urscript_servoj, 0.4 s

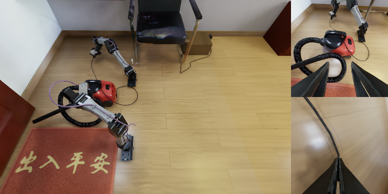R joints -46 150 133 -57 -33 -110, 454 -686 43, 55 22 -81, 80 -41 43, 3. L joints -31 86 95 -62 41 39, 250 74 340, 6 -80 -60, -100 -9 2, 50. Camera -146 661 1146, 0 -57 -82, -100 0 0
servoj([-0.7988, 2.6257, 2.3130, -0.9929, -0.5790, -1.9245]) # right
rq_move(245) # right
servoj([-0.5396, 1.5026, 1.6643, -1.0803, 0.7152, 0.6888]) # left
rq_move(113) # left

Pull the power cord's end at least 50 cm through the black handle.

servoj([-0.8070, 2.6350, 2.3094, -1.0002, -0.5640, -1.9173]) # right
rq_move(255) # right
rq_move(109) # left
